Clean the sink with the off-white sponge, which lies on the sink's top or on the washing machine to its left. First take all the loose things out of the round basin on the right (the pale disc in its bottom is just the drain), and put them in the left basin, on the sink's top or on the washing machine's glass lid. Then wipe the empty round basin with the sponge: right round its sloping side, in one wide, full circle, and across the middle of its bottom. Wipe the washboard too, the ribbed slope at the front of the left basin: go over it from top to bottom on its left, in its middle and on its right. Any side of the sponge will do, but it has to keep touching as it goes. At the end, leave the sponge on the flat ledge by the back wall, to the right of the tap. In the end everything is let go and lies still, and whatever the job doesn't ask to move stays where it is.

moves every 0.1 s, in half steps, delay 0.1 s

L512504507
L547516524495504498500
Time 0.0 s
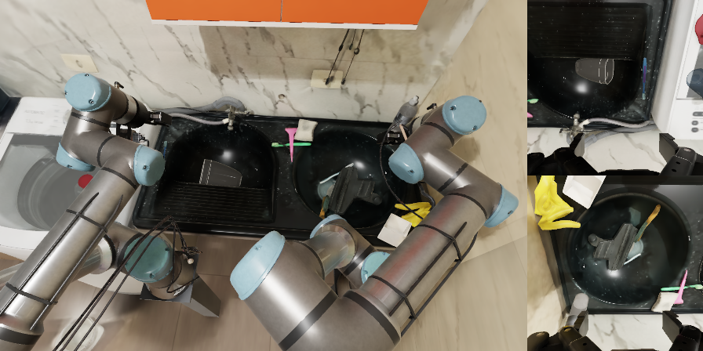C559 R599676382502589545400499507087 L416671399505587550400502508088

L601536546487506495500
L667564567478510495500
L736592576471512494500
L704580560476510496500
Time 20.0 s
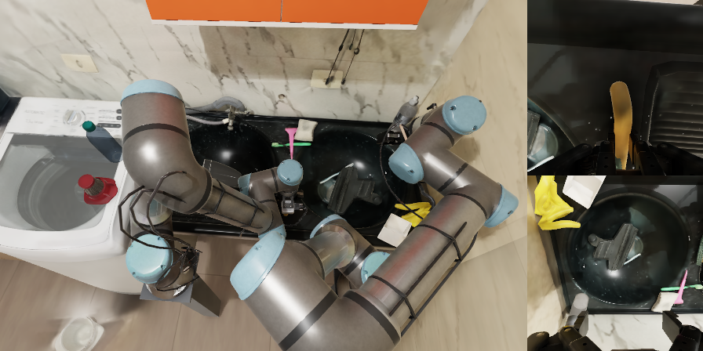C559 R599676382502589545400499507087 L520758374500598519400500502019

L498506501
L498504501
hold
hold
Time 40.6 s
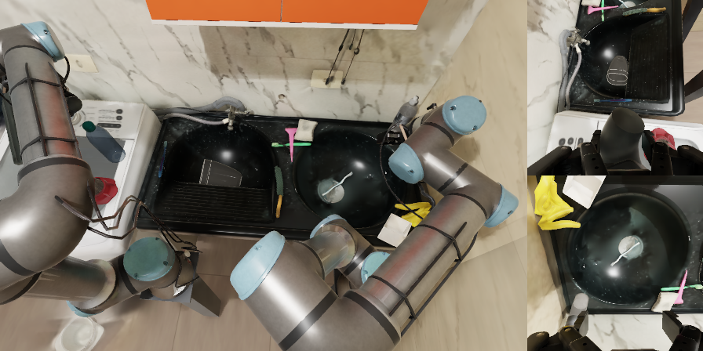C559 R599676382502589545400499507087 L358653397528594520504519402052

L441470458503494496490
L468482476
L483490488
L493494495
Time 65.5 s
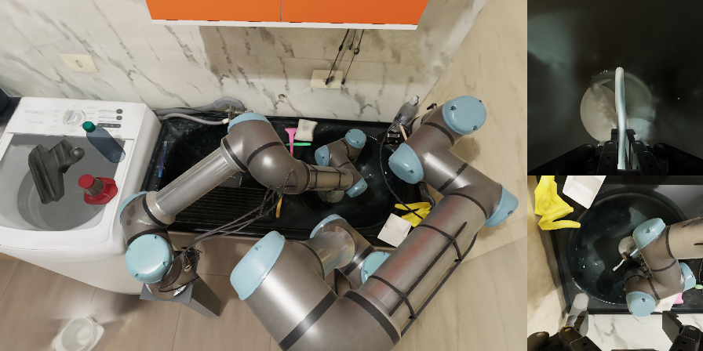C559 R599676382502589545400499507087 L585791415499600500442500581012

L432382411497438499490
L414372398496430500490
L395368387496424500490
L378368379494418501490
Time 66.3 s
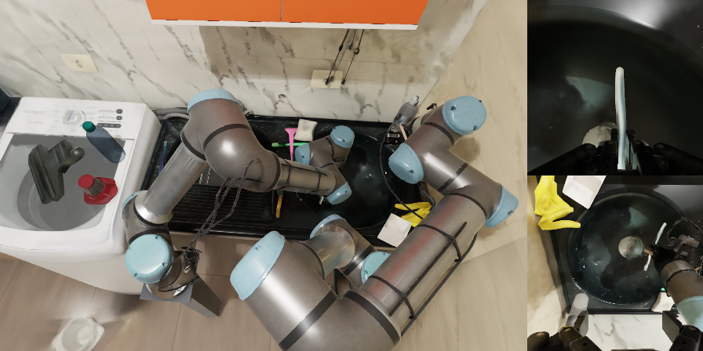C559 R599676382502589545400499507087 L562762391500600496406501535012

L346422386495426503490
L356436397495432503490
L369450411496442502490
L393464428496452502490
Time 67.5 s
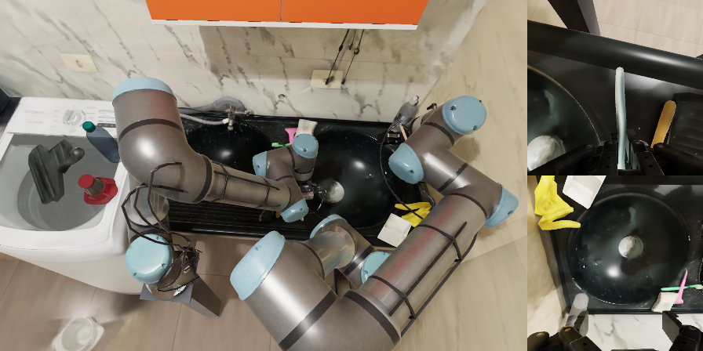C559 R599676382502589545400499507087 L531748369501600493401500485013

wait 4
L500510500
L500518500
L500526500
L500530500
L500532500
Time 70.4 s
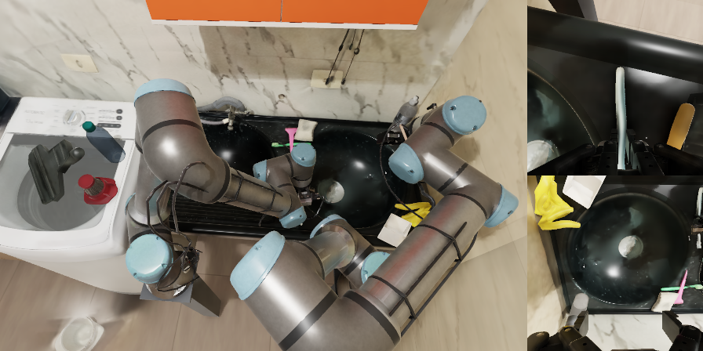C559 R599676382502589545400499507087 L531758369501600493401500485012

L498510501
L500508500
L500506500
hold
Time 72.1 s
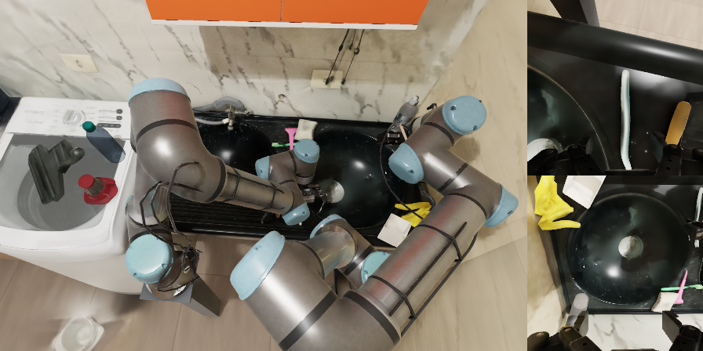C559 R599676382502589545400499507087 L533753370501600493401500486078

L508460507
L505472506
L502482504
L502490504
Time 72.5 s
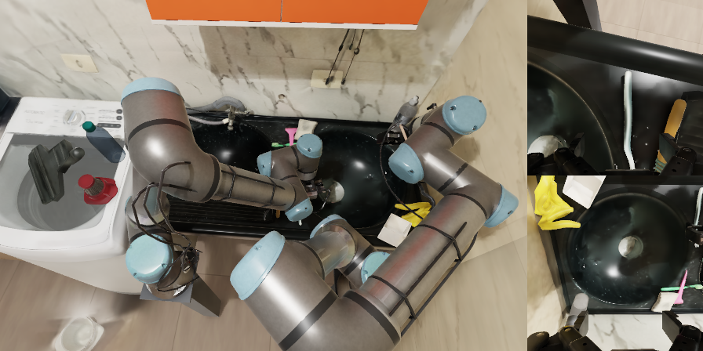C559 R599676382502589545400499507087 L534749371501600493401500485088

L501494502
L501496502
hold
hold
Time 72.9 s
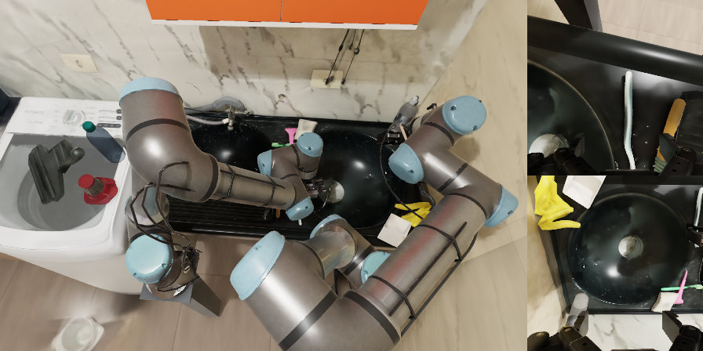C559 R599676382502589545400499507087 L534748371501600493401500485088

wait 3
L504500507500502500500
L516498528503506501500
L535496563505510502500
L553494603509516505500
L570490646512520507500
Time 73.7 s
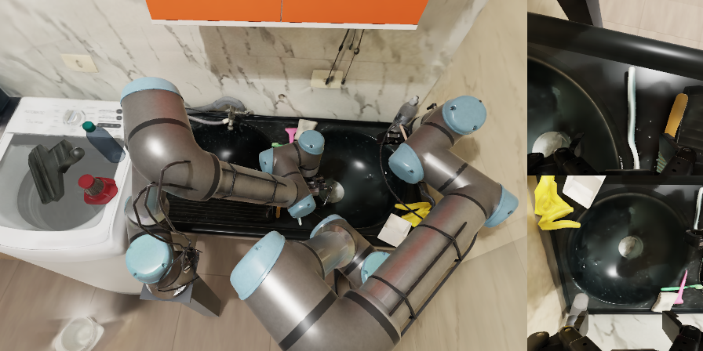C559 R599676382502589545400499507087 L536747374501600494401500487088

L579488686514526511500
L580486721515530513500
L573486747517534516500
L551490698513526513500
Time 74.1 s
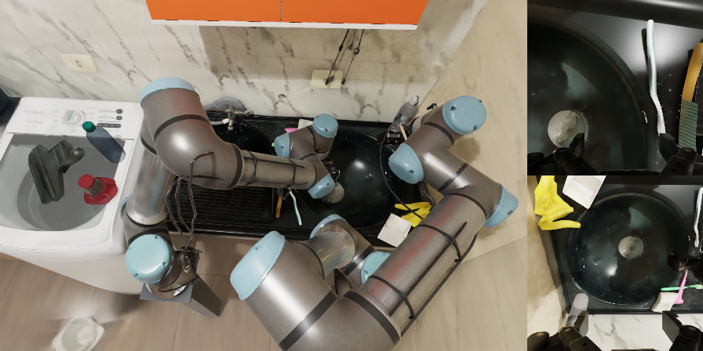C559 R599676382502589545400499507087 L546745395497600500400497496088

L538492709512528514500
L524494716511528517500
L512494733510530520500
L498496740511532522500
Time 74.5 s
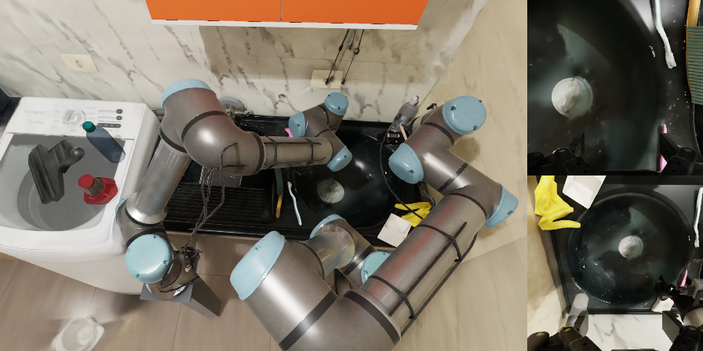C559 R599676382502589545400499507087 L551744421491599506401491508088

L484498729508530521500
L472500706507528519500
L468502670504524518500
L472502623503518514500
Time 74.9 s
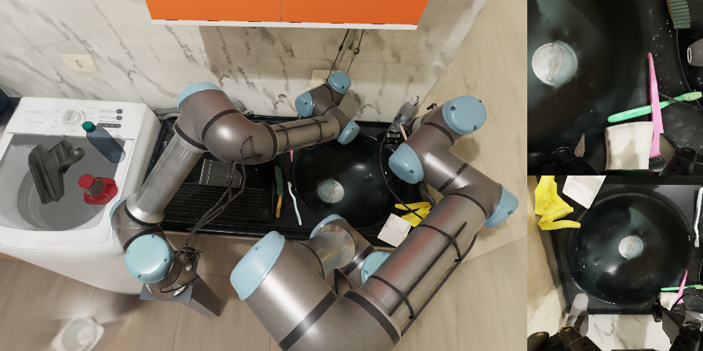C559 R599676382502589545400499507087 L551743448484598511404482520088

L479504579503512510500
L486504545501506506500
L493504521
L496504511
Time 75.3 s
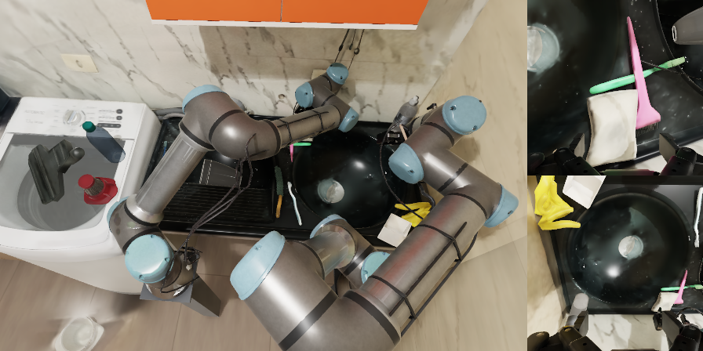C559 R599676382502589545400499507087 L548743460481597514406478525088

L498504505
L499504503
hold
hold
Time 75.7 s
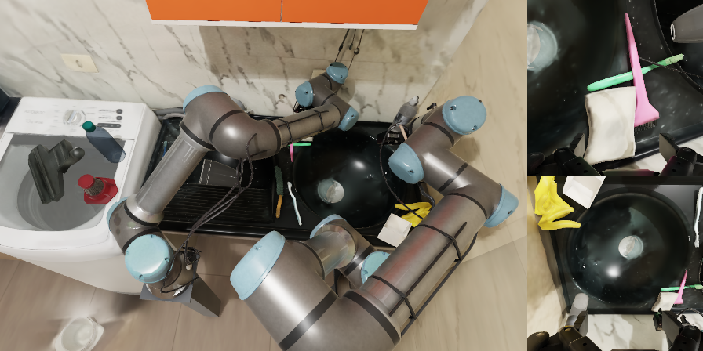C559 R599676382502589545400499507087 L548743461480597514406477525088

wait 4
L500512500
L502522499
L503534501
L503544501
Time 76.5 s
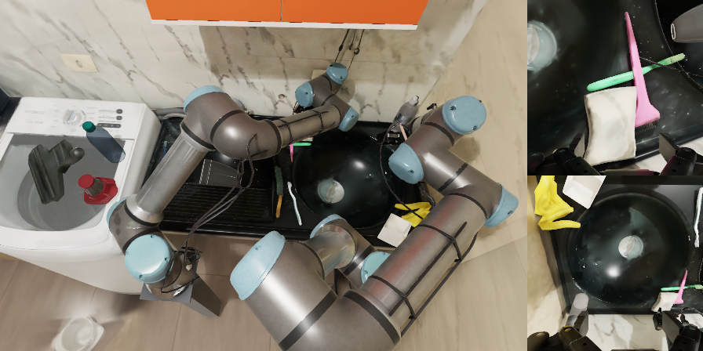C559 R599676382502589545400499507087 L548745461480597514406477526088

L505548502
L504538500
L504540500
L504540500
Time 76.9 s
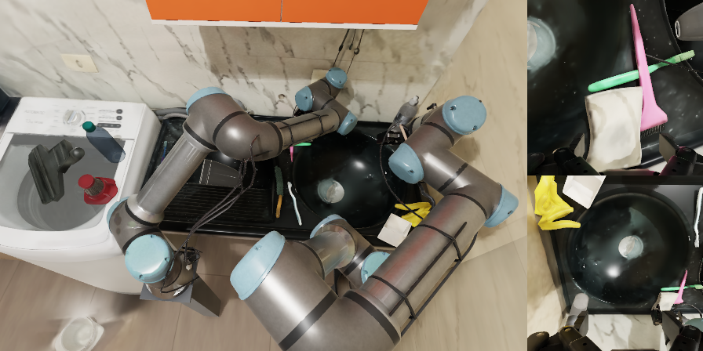C559 R599676382502589545400499507087 L548750462480597514406477526088

L505544502
L505544502
L505544502
L504540500
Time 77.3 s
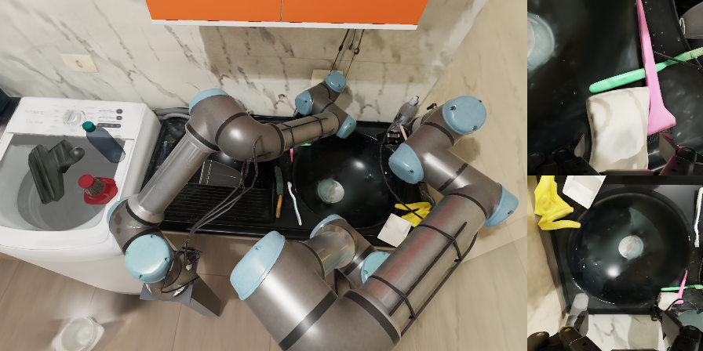C559 R599676382502589545400499507087 L548754462480597514406477525088

L498530501499500498500
L490520503498500496500
L492518502494502483500
L493518504492502470500
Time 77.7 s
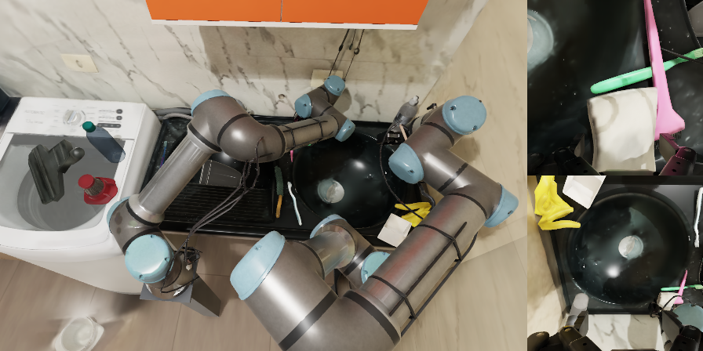C559 R599676382502589545400499507087 L548758462481597513406478526088

L503512501493502472500
L511504499496502478500
L515500499497500486500
L517498498498500492500
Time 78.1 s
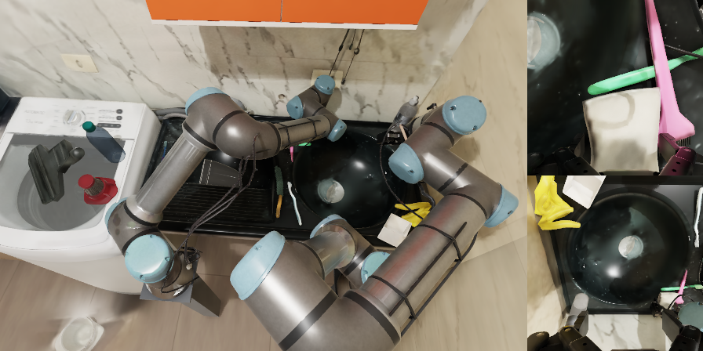C559 R599676382502589545400499507087 L548761462490599510404488527088

L517496498
L516496497
L514498497
L513500496
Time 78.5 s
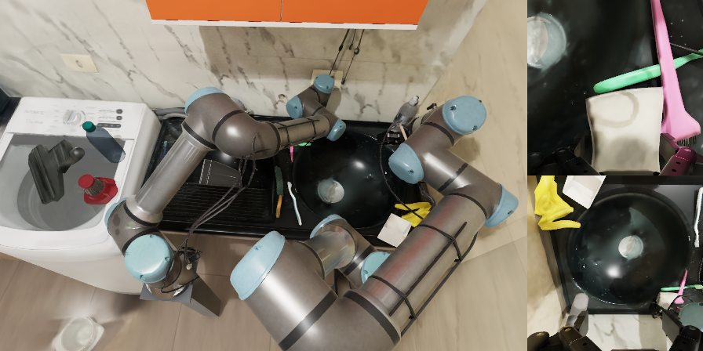C559 R599676382502589545400499507087 L550760462493599510404491527088

L513500496
L513500496
L513500496
L513500496
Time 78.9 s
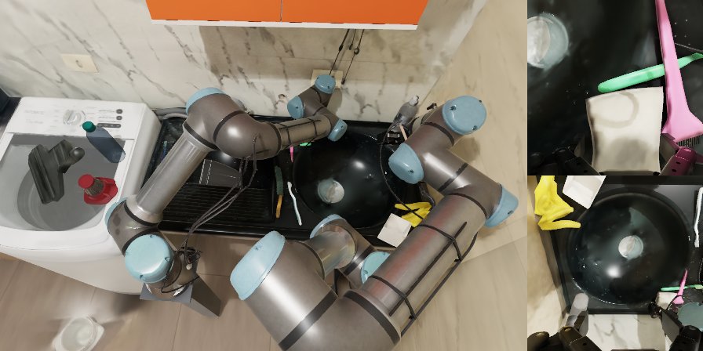C559 R599676382502589545400499507087 L551760462493599510404491527088

L512500496
L512500496
L512500496
L512500496
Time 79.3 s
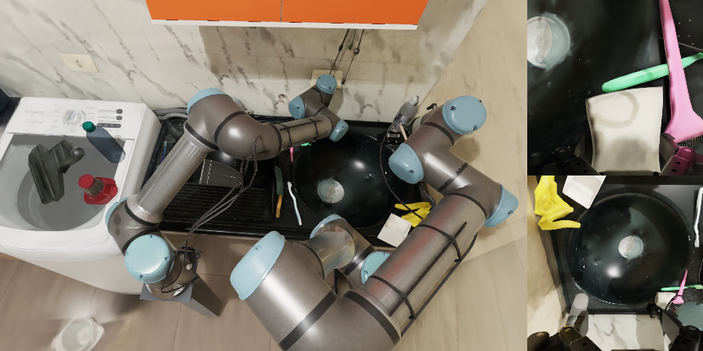C559 R599676382502589545400499507087 L552760462493599510404491527088

L512500496
L511500495
L511500495
L509500496
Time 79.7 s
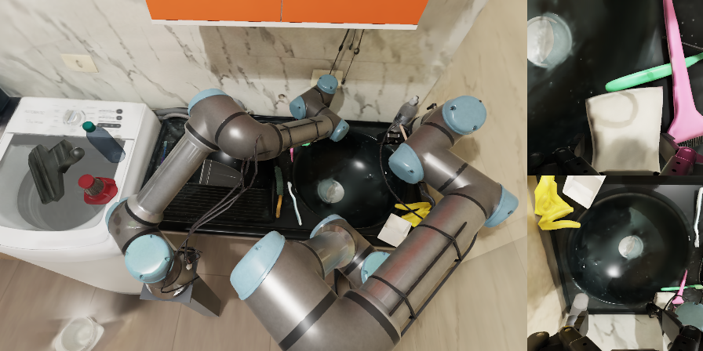C559 R599676382502589545400499507087 L553760461493599510404491527088

L507500496
L505500497
L505500497
L504498498
L504498498
hold
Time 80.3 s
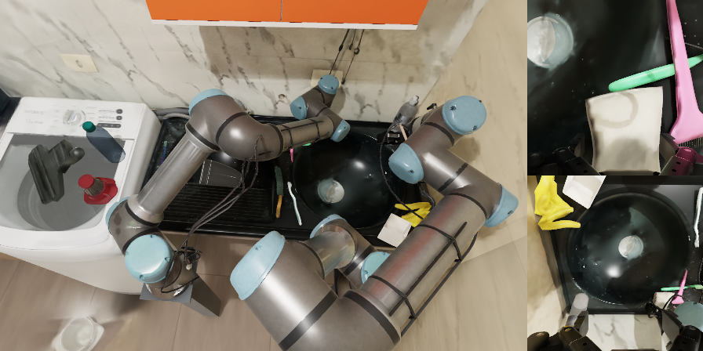C559 R599676382502589545400499507087 L554760461493599510404491527088

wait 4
L500502500
L500504500498500496500
L500506500
L499508498499500494500
L496510500499500494500
L496508500499500494500
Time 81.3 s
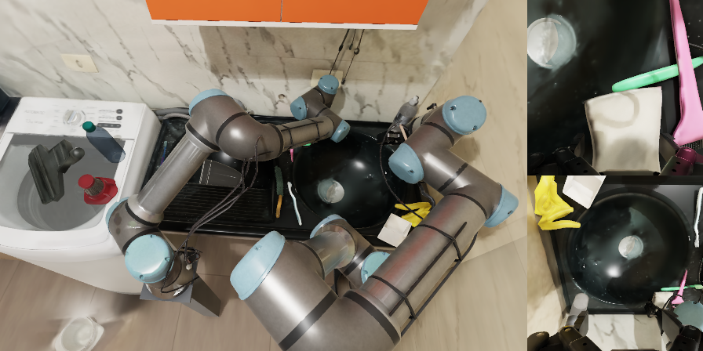C559 R599676382502589545400499507087 L555761461495599509404492527088

L496504502
hold
L497498504
L497496504
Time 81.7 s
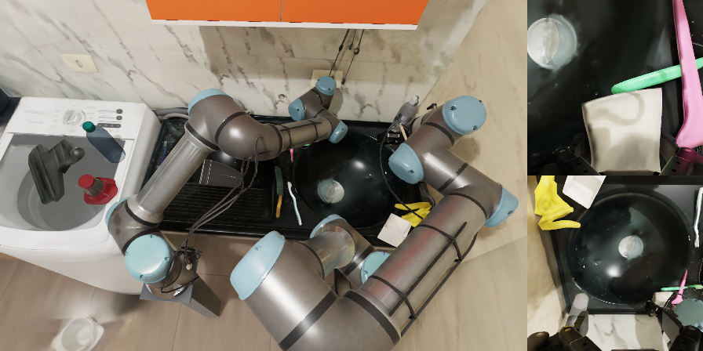C559 R599676382502589545400499507087 L555762460497600509404494527088

L497496504
L498498501
hold
hold
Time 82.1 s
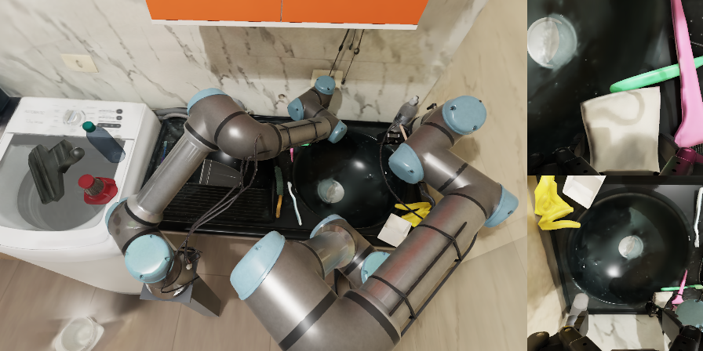C559 R599676382502589545400499507087 L554762461497600509404495527088

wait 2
L500500500500500500460
L500500500500500500460
L500500500500500500460
hold
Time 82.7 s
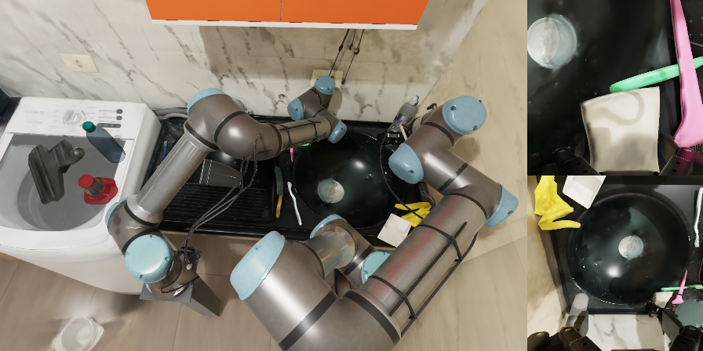C559 R599676382502589545400499507087 L554762461497600509404495527082

L500502500498500501460
L500502500498500501460
L500502500498500501460
hold
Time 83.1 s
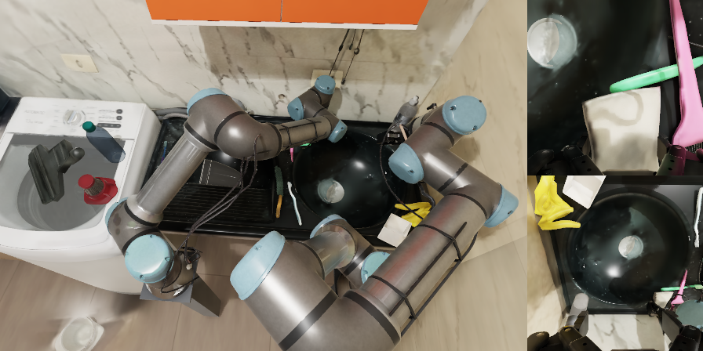C559 R599676382502589545400499507087 L554761461497600509404495527076

hold
hold
hold
L499488498
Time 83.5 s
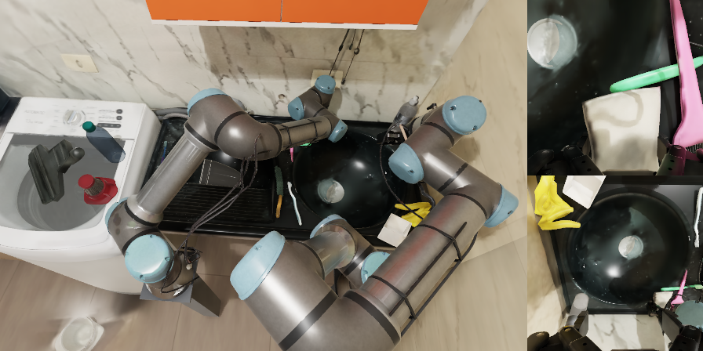C559 R599676382502589545400499507087 L554762461497600508404495527076

L499476498
L500464496
L500452496
L502446495
L502444495
L503450496
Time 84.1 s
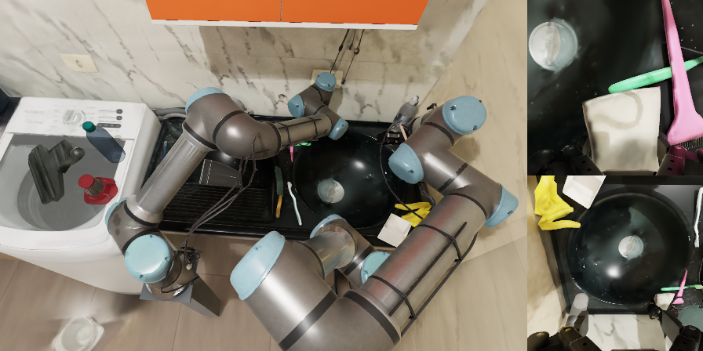C559 R599676382502589545400499507087 L554758460497600508404494527076

L504462496
L505472497
L505482497
L504486498
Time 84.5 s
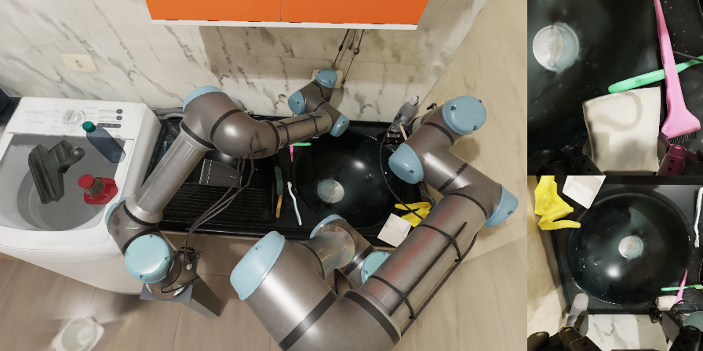C559 R599676382502589545400499507087 L554754460496600508404494527076

L504490498
L504490498
L504492498
L502496499
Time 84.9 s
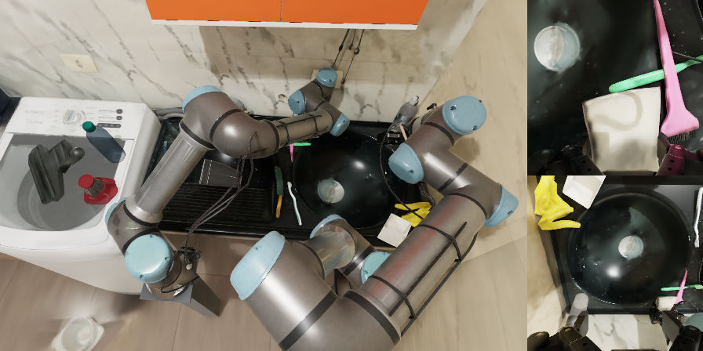C559 R599676382502589545400499507087 L554753460497600508404495527076

hold
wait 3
L528490462494502501490
L572466389482506504490
L595452348477508507490
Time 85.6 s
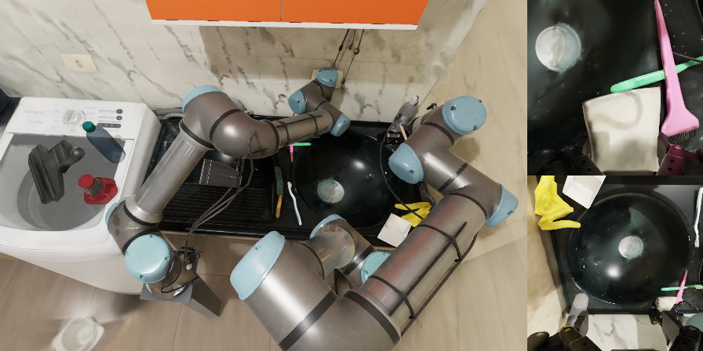C559 R599676382502589545400499507087 L556752457497600507404495527076

L584456367478508506490
L560466404485506505490
L533480444490502503490
L515488472
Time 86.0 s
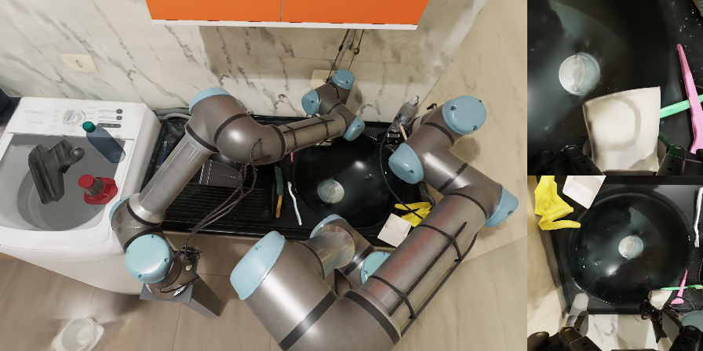C559 R599676382502589545400499507087 L565747443494600500405495531076

L507494488
L504496494
L503498496
hold
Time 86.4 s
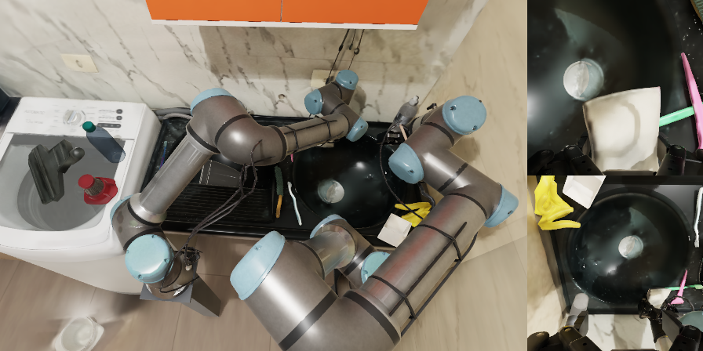C559 R599676382502589545400499507087 L566746441494600498405495531076

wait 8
L498526483496504506490
L498586432486510522490
L489662365472518547490
L472730298461526570490
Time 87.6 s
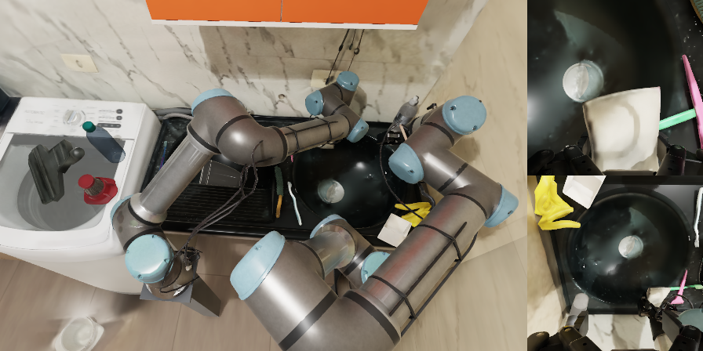C559 R599676382502589545400499507087 L566749438491600496406493532076

L473696324466522562490
L453706300463526570490
L460646355474518551490
L448642349474520555490
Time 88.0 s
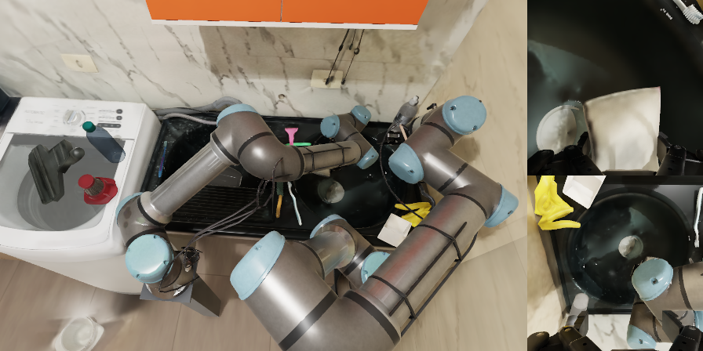C559 R599676382502589545400499507087 L563774416465592484414474543076

L453614374478516546490
L463584407484512535490
L474554439489508523490
L485530465494504514490
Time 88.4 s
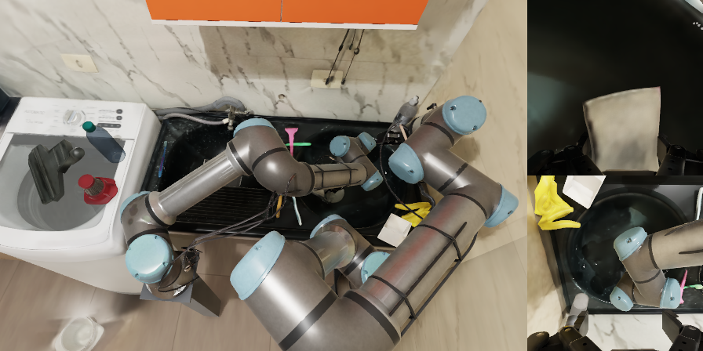C559 R599676382502589545400499507087 L557788401447582479423463552076

L493516481496502506490
L497510490
L499506494
L500504496
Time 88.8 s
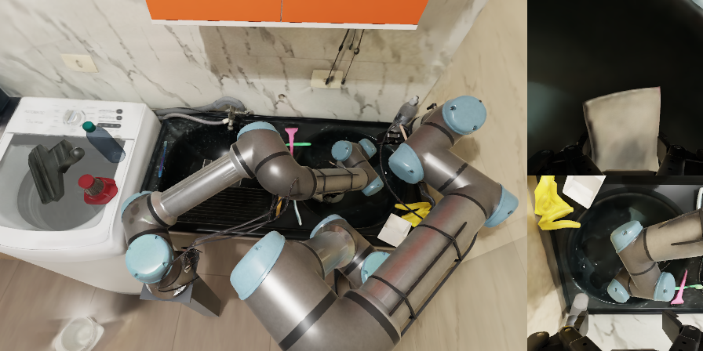C559 R599676382502589545400499507087 L556790398443579478425461554076

hold
hold
hold
hold
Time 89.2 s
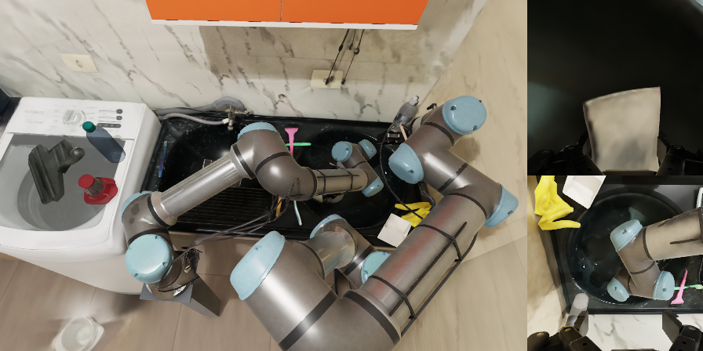C559 R599676382502589545400499507087 L556791398443579478425461554076

hold
L495510503500502500490
L487520502
L480530501500506500490
L474536502501506502490
L476534501501506502490
L478530513502514499490
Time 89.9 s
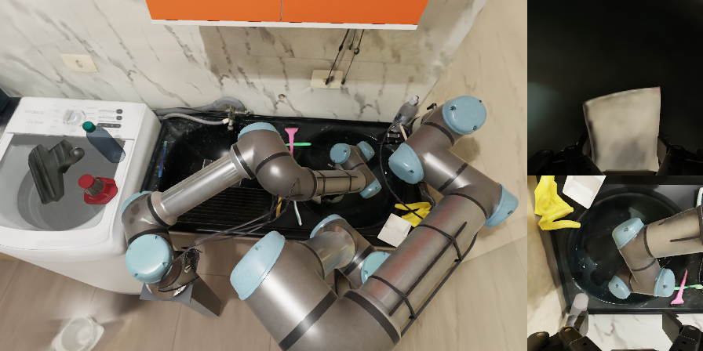C559 R599676382502589545400499507087 L554794398443579479426461555076

L478524524502522499490
L481520534502528499490
L483516537504530498490
L486510545504534496490
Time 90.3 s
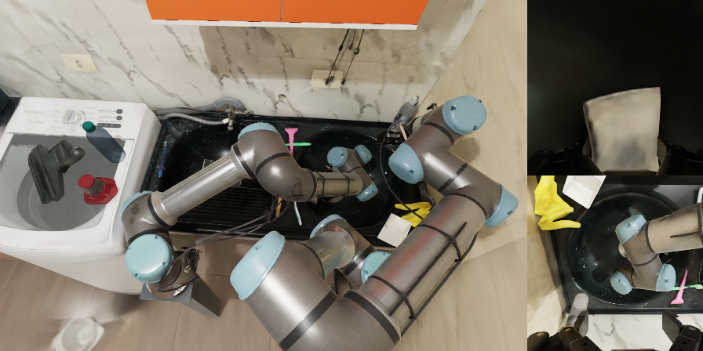C559 R599676382502589545400499507087 L552797400441579484430461560076

L491506549506536495490
L493504553508540494490
L494502543506532495490
L497500544506532495490
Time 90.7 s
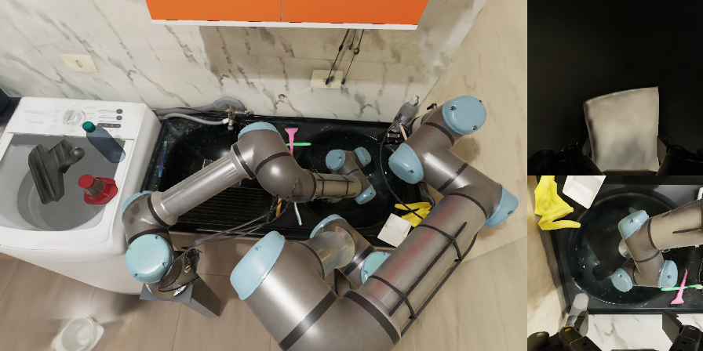C559 R599676382502589545400499507087 L551798405441581494439461569076

L500500545504532496490
L503498547504536496490
L504498545504532496490
L505498547503534496490
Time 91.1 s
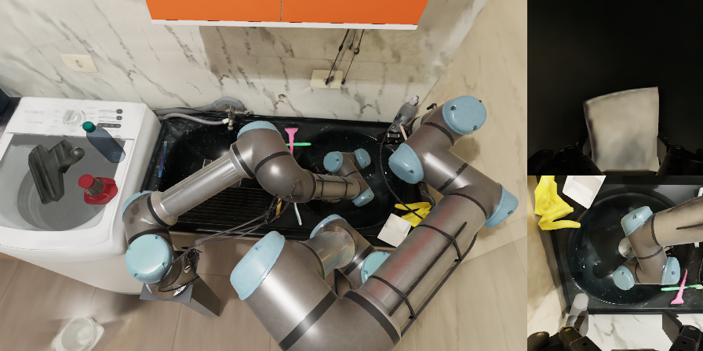C559 R599676382502589545400499507087 L551798410443582503448461576076

L508498547501534497490
L509498549501536497490
L510498547502534499490
L512498547502534499490
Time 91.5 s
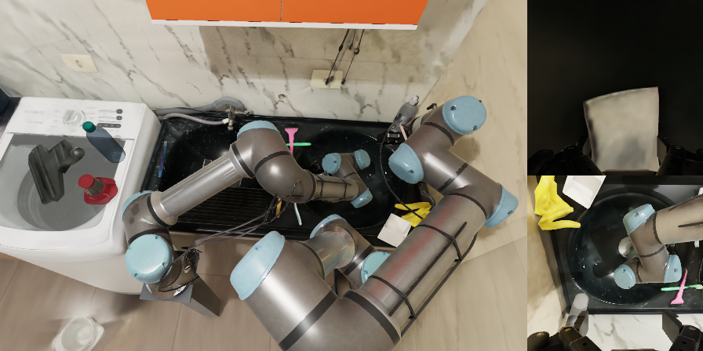C559 R599676382502589545400499507087 L552799415445583512459461583076

L513498549502534499490
L515498548500536500490
L516498546500534500490
L518498545500534500490
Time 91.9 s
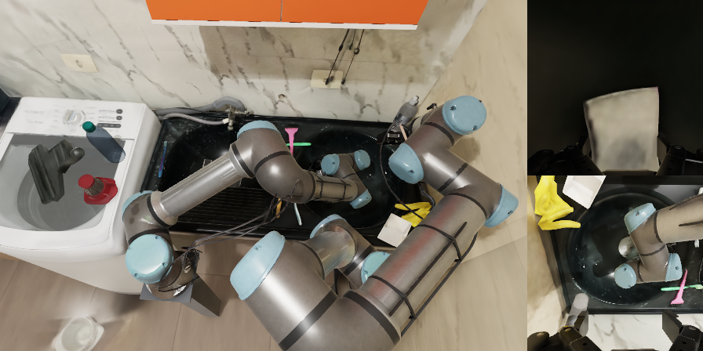C559 R599676382502589545400499507087 L554798421448583520471461588076

L518500545500534500490
L520500546500536500490
L519500542500534500490
L521500543500534500490
